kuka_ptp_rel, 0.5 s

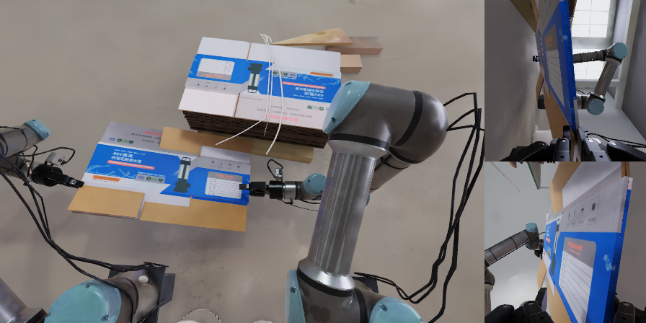R joints 78 -22 120 -103 -13 95, 371 17 94, -1 100 -2, 0 -2 -100, 66. L joints 133 -23 68 -46 -124 -90, 333 597 209, -22 -98 1, 1 1 100, 12. Camera 124 -19 999, 38 4 -93, 5 -100 -2

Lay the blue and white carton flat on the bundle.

R: GRIP(66.3)
L: PTP_REL {A1 0.43, A2 2.93, A3 -1.81, A4 -1.68, A5 0.45, A6 -0.41}
L: GRIP(0.0)
